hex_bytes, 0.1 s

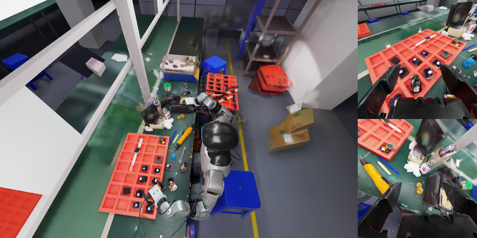R 46 778 659, -73 68 4, -26 -33 91, 82. L -150 834 143, -62 40 68, 76 7 65, 78. Camera 974, 0 81 58, 100 0 0

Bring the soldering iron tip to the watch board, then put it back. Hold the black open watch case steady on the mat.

7CB8878127A27BC7760007C788C8097447DC8640F8
